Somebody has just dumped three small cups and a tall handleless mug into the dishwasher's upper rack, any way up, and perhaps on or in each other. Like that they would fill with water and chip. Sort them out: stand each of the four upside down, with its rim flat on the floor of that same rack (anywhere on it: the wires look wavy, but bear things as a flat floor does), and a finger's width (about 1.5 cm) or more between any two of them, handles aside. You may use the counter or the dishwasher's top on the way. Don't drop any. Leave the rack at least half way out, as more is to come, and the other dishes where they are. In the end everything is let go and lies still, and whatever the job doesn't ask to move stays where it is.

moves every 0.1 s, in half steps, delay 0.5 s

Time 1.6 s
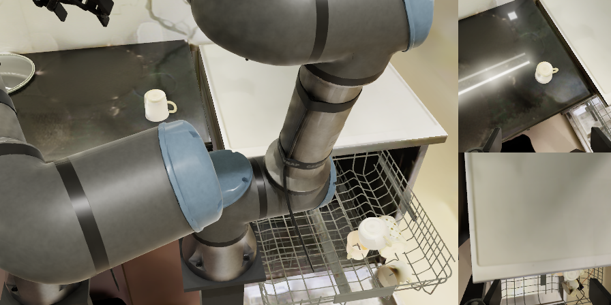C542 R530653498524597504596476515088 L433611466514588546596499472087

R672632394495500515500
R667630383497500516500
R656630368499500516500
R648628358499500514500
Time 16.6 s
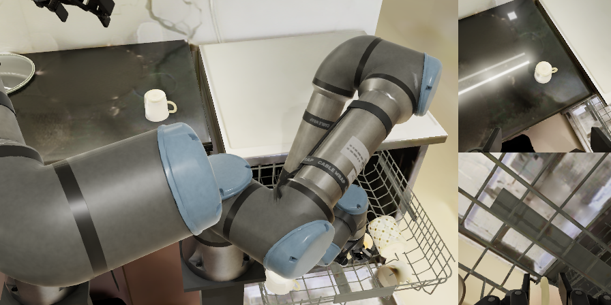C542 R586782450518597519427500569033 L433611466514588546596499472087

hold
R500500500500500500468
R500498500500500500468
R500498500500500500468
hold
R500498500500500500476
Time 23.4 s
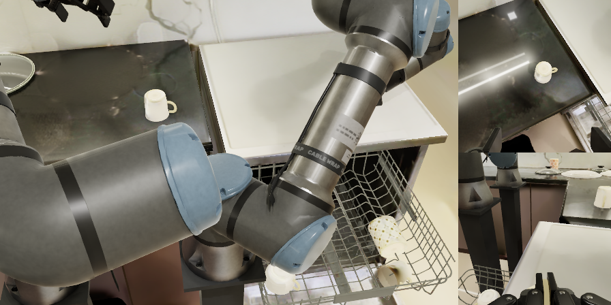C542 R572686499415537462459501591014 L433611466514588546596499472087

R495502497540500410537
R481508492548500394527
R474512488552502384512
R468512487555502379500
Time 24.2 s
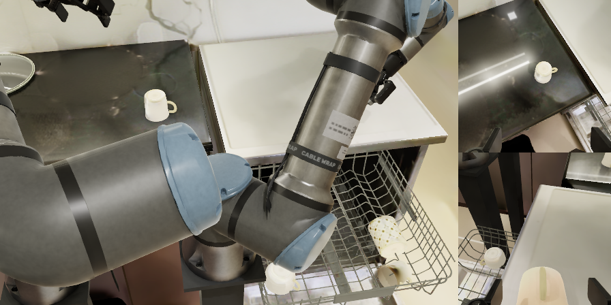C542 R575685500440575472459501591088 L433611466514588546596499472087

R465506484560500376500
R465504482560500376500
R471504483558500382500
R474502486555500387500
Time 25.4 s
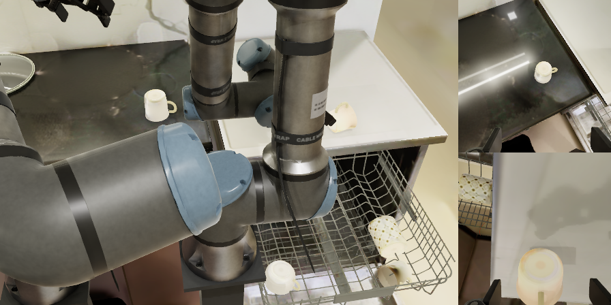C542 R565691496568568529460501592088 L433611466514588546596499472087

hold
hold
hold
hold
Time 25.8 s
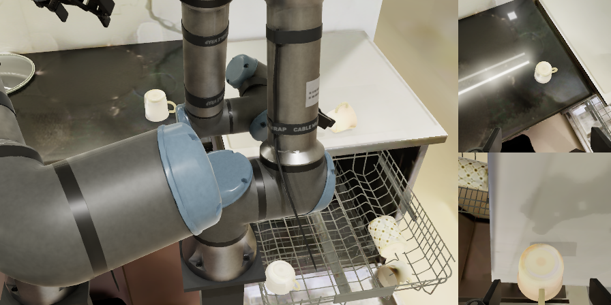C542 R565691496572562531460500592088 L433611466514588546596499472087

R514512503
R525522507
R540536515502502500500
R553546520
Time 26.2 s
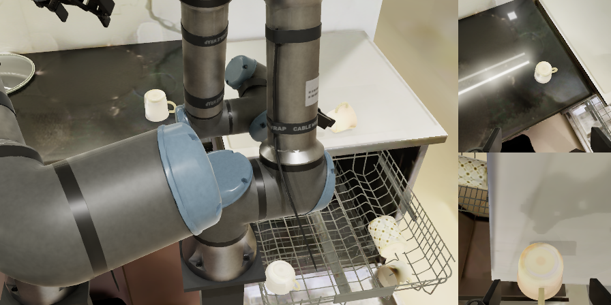C542 R565691496572562532460500592088 L433611466514588546596499472087

R555548522
R555546522
R545540518
R537532516
R526522512
R517514508
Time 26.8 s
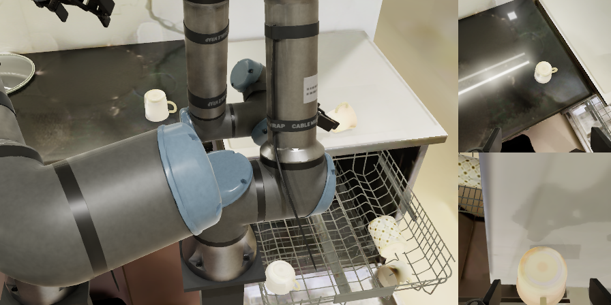C542 R570695498572562531460500592088 L433611466514588546596499472087

R509508504
R506504501
hold
hold
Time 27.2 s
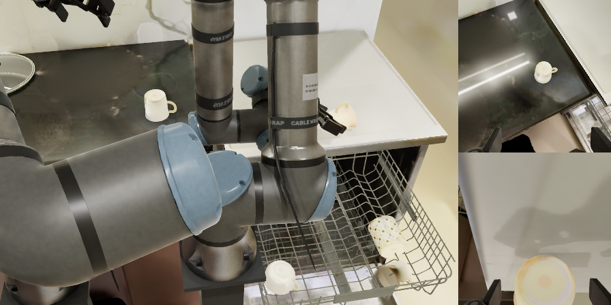C542 R575700500572561531461499592088 L433611466514588546596499472087

hold
hold
hold
hold
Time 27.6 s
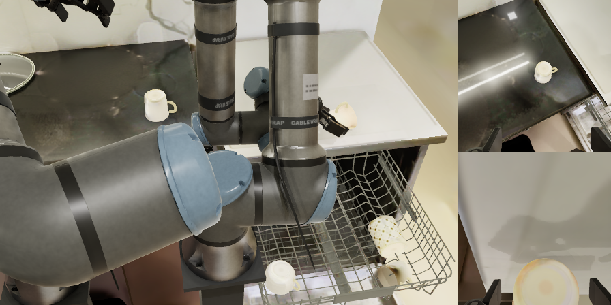C542 R576701500572561531461499592088 L433611466514588546596499472087

R498498500500500498460
R498498500500500498460
R498498500500500498460
hold
R500498500500500500460
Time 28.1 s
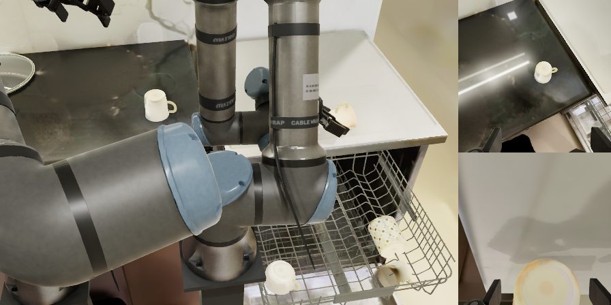C542 R576701500572562531461499592088 L433611466514588546596499472087

R500498500500500500460
R500482500500500500460
R500466498500500502460
R500448480511506515460
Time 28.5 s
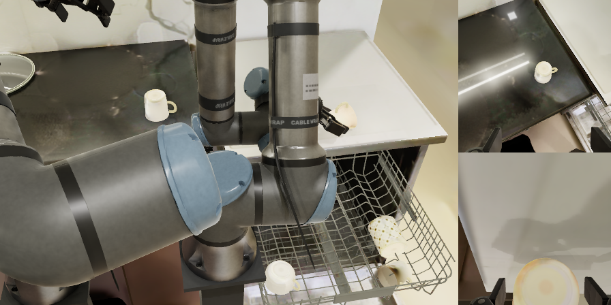C542 R576701500573561532461499592065 L433611466514588546596499472087

R500436461524512530490
R499442430540522552490
R498450407555532569490
R496470395561540585490
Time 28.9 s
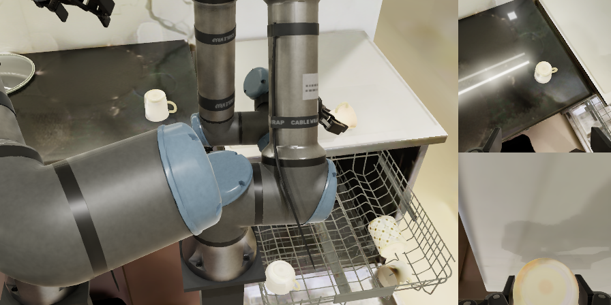C542 R576700500573561531461500592063 L433611466514588546596499472087

R494486388564546594490
R491504390562550601490
R488516393559552605490
R485528399556554608490
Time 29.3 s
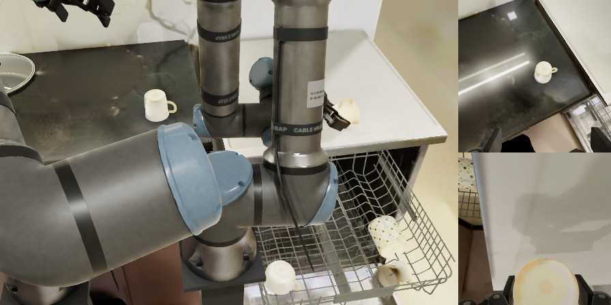C542 R576693495566567534467484593063 L433611466514588546596499472087

R484538404552556610490
R483550410545558612490
R481562416539558613490
R480580424532558615490
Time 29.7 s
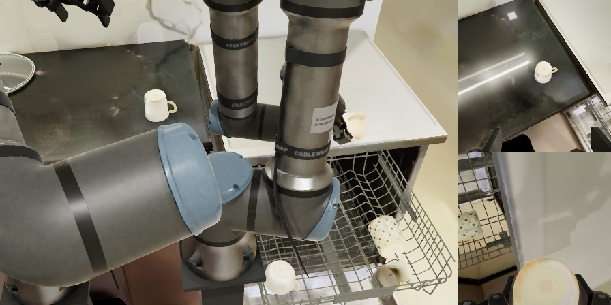C542 R576693481544579542498454589063 L433611466514588546596499472087

R478594430526558616490
R474622439520556617490
R470644448516554616490
R468668467511546599490
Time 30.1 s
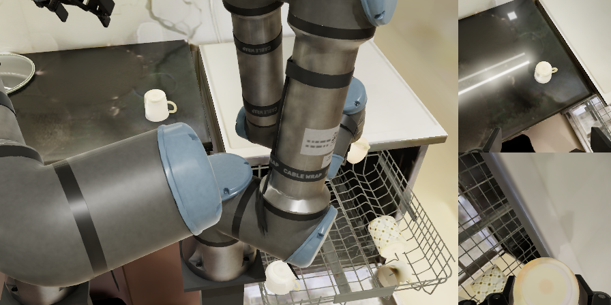C542 R574699470516584552542446573063 L433611466514588546596499472087

R465684482506536583490
R465696501504524556490
R464702517503514535490
R462706533502508519490
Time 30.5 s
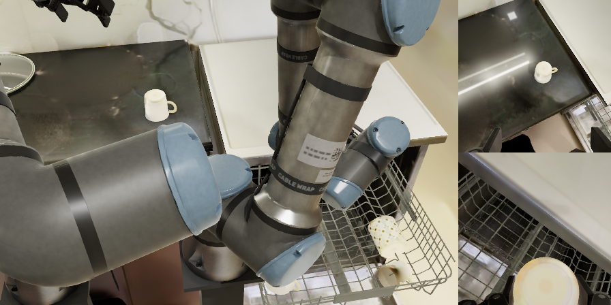C542 R571711462489580559578470555063 L433611466514588546596499472087

R462708543502504509490
R465700550
R468692552
R475660542
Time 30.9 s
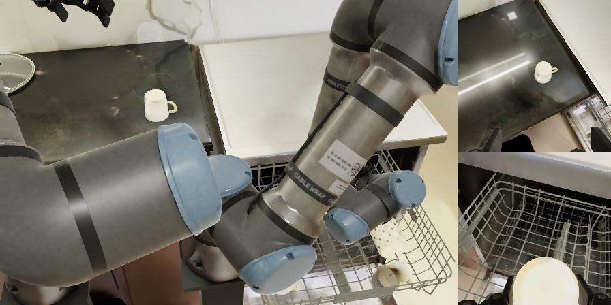C542 R567734460473572564591496542063 L433611466514588546596499472087

R481630533
R488586520
R494552511
R497528505
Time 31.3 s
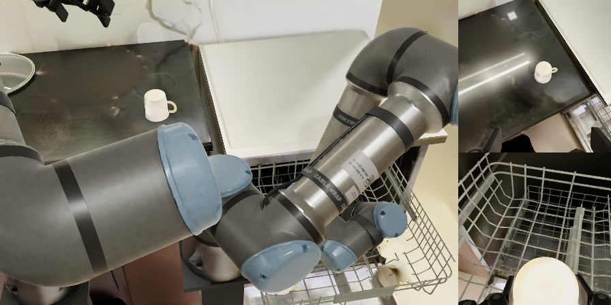C542 R563758465472571565591499541063 L433611466514588546596499472087

R499514504
R502506502
hold
hold
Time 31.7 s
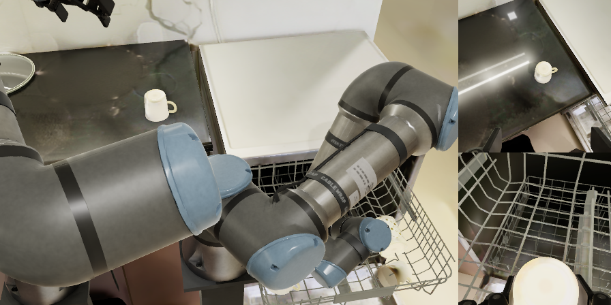C542 R561772469472571565591499540063 L433611466514588546596499472087

hold
hold
hold
R500508498
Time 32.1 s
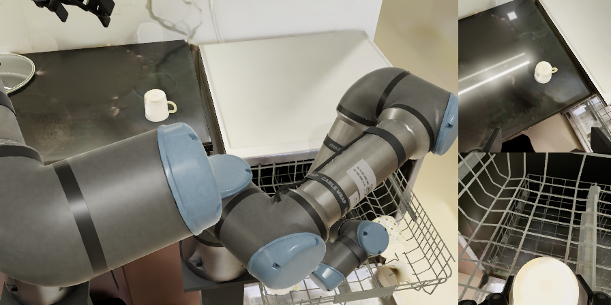C542 R560774469472571565591499540063 L433611466514588546596499472087

R498518498
R498524498
R498528498
R500524500
R500520500
R500514500
R500508500
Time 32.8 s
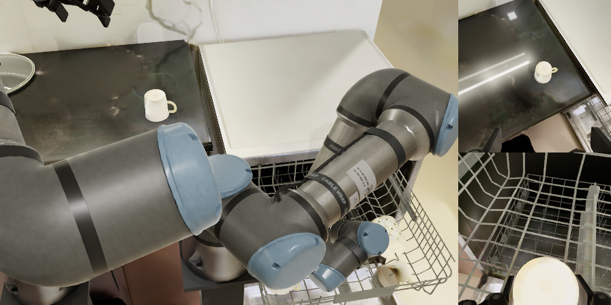C542 R561775469472571565591499540063 L433611466514588546596499472087

R500504500
hold
hold
hold
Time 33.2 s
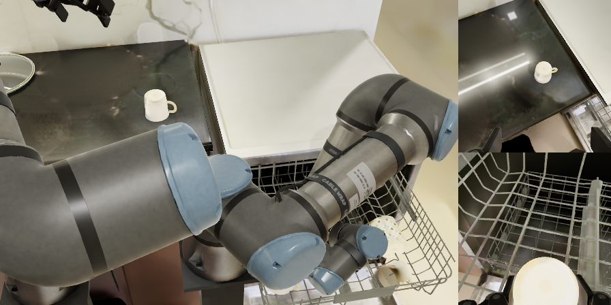C542 R561778469472571565591499540063 L433611466514588546596499472087

hold
R500500500498500502525
R500500498498500502525
R505488489498500502525
R511476480500500500525
R523456462500502500525
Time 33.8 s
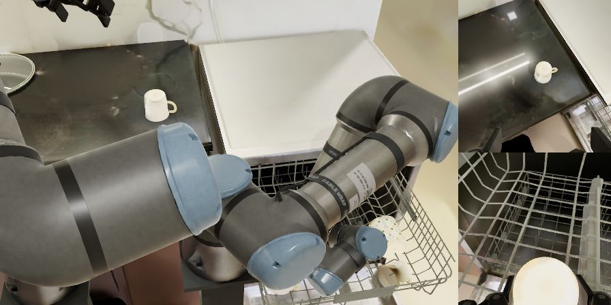C542 R561779469472571565591499540063 L433611466514588546596499472087

R534442446500502500511
R570432431500508500500
R601428420500512498500
R636436419500518498500
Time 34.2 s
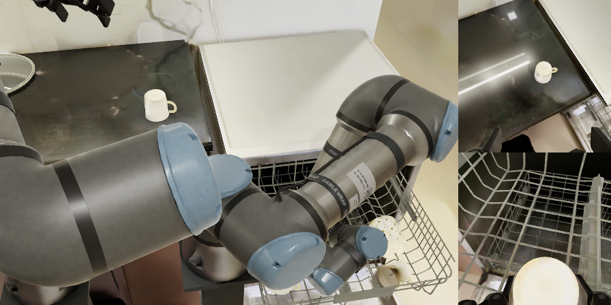C542 R561778469471571564591500540077 L433611466514588546596499472087

R660444422500520498500
R677456428500524498500
R690464435501526496500
R696476444501526496500
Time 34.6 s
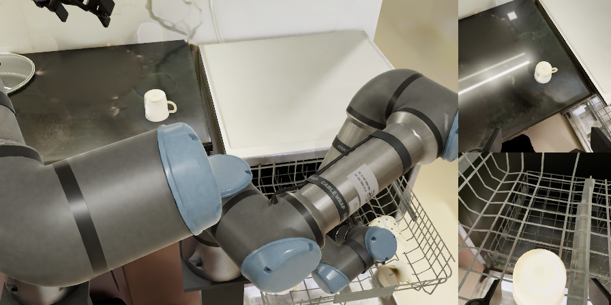C542 R566772462473571565592500539087 L433611466514588546596499472087

R701484452501528496500
R682504472503526497500
R663522493502524498500
R618534511502518498500
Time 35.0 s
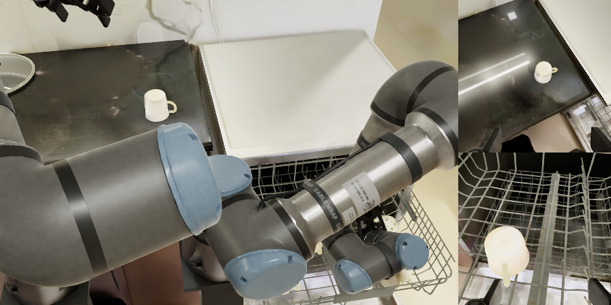C542 R586766453479571567595500530087 L433611466514588546596499472087

R576544525502512500500
R542534523500508500500
R521524517
R510514512
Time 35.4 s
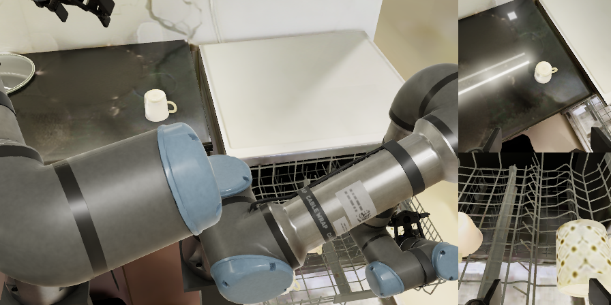C542 R608765448488571569598498520087 L433611466514588546596499472087

R503508505
R502506502
hold
hold
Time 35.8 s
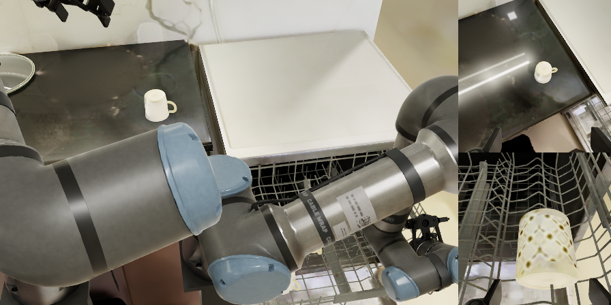C542 R617769451491571570599498515087 L433611466514588546596499472087

hold
hold
hold
hold
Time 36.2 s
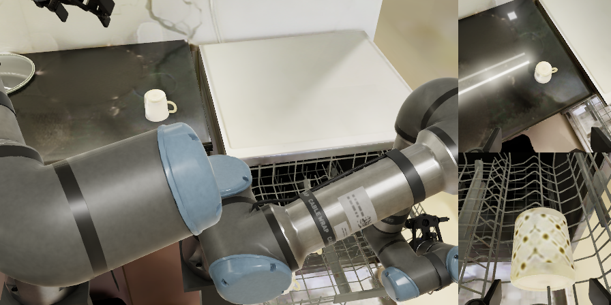C542 R618770451492571570599498514087 L433611466514588546596499472087

R500508510500500508500
R498518520498500518500
R497532534498500526500
R494544546497502532500
R491550551496502526500
R488554555498502518500
R487548548499500512500
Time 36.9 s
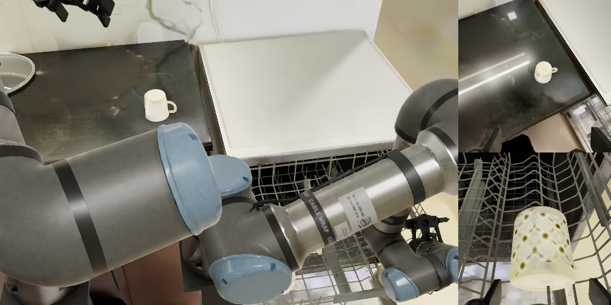C542 R618771452491571570599499514087 L433611466514588546596499472087

R489542541
R492528527
R494518517
R498508510
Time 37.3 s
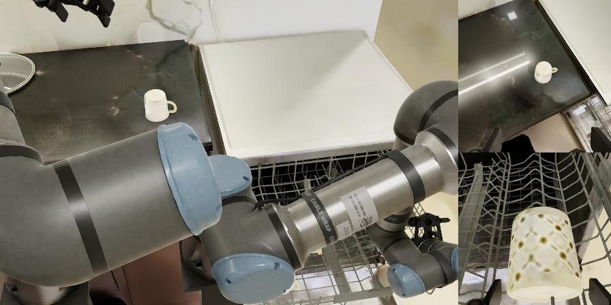C542 R617776457483570569599510513087 L433611466514588546596499472087

R499504506
hold
hold
hold
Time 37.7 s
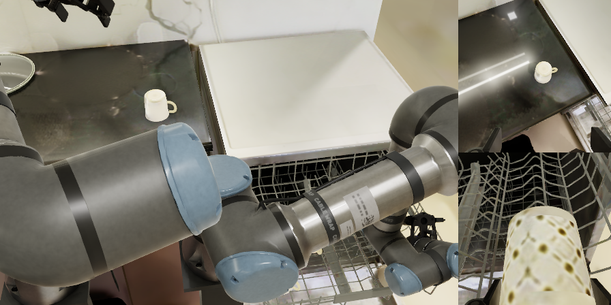C542 R616781462481570569598513514087 L433611466514588546596499472087

hold
hold
R500498500500500500460
R500498498500500498460
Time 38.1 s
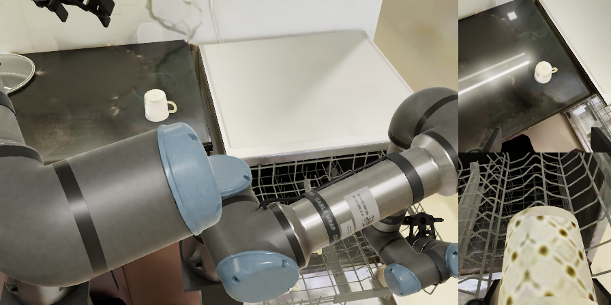C542 R616781462481570569598513514087 L433611466514588546596499472087

R500498498500500498460
hold
R498482498498500500460
R498464500498502502460
R489446495488512518460
R477432491478520534490
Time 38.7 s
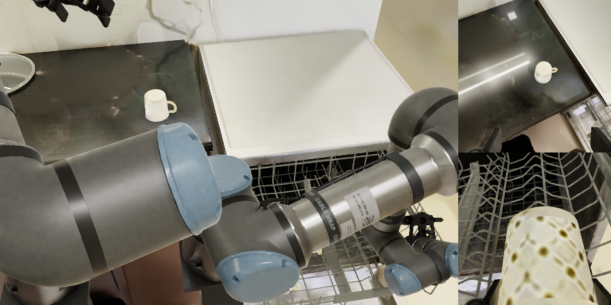C542 R616781463481570569598513514083 L433611466514588546596499472087

R458434485463536557490
R443436479449546573490
R432446473439556583490
R424454471432562588490
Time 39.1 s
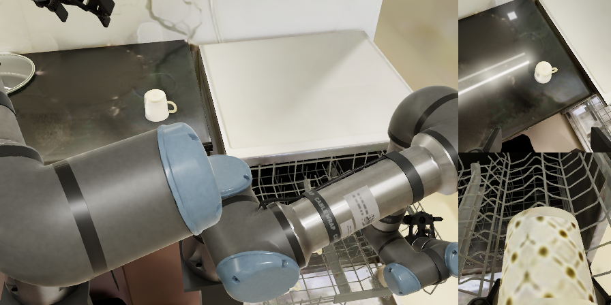C542 R616779462481570569598514513084 L433611466514588546596499472087

R421460468426566586490
R419466468420568585490
R417470468417570580490
R417472468412570577490
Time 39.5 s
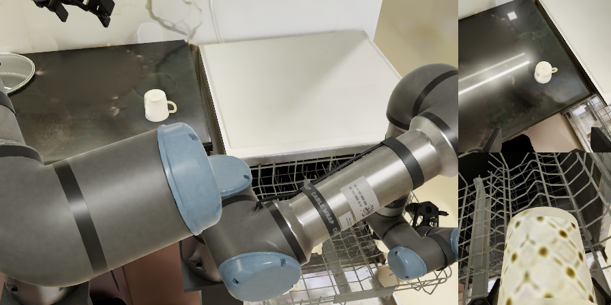C542 R610771460473575561592538494084 L433611466514588546596499472087

R417476468409570572490
R417478466405570569490
R417484466402570565490
R419488468399568560490
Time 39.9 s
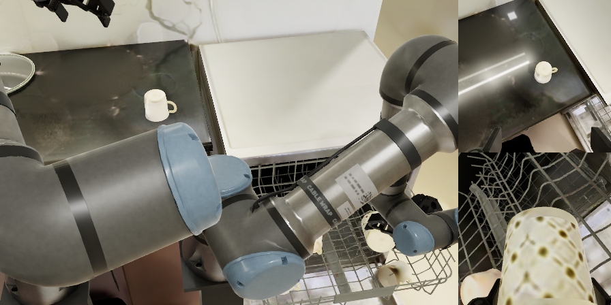C542 R601767456459579546567560456084 L433611466514588546596499472087

R425498469401564552490
R430508473402560546490
R447522478421546536490
R461534483439534526490
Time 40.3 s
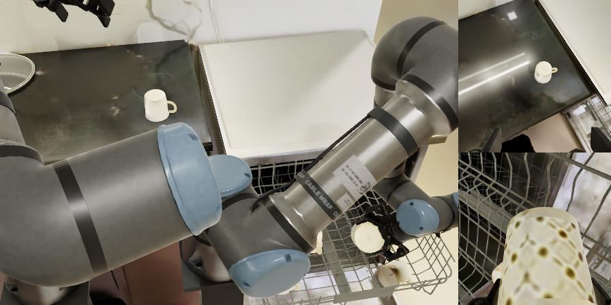C542 R591764452446579529531551420084 L433611466514588546596499472087

R473530490462522516490
R485522495477512509490
R492514498489506506490
R496508499495502503490
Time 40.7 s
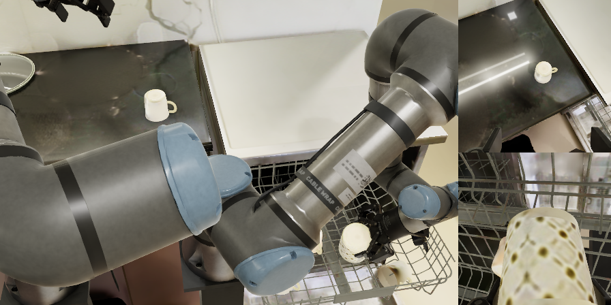C542 R582765449434574513499517401084 L433611466514588546596499472087

R498504500
hold
hold
hold
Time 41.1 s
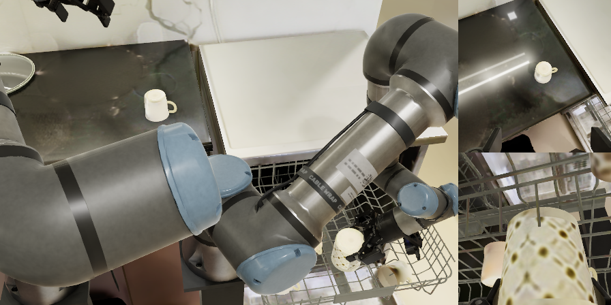C542 R579768448431572508490501401084 L433611466514588546596499472087

hold
hold
R500510500
R500518500498500500490
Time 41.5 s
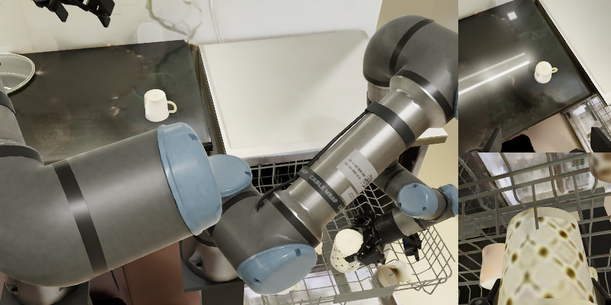C542 R579768448430571507489500401084 L433611466514588546596499472087

R500524500
R500528500
R500526500
R500522500
R502516500
R502510500
R502506500
hold
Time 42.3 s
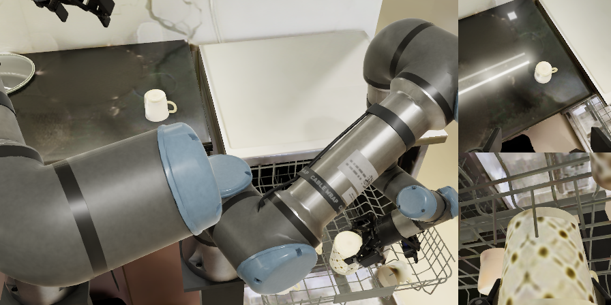C542 R579771448430571507489499401084 L433611466514588546596499472087

hold
hold
R500500498500500500514
R500500498500500500505
